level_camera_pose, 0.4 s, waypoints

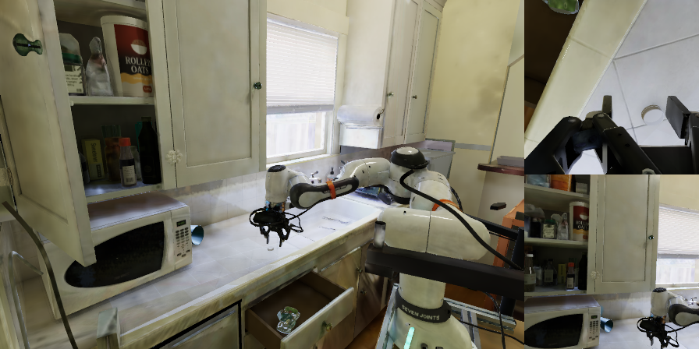R 52 562 1067, -1 99 15, -93 -6 35, 55. Camera 632, 0 24 97, 100 0 0
R513640517499599515407494535055

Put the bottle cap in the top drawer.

R510639531504599514405499532055
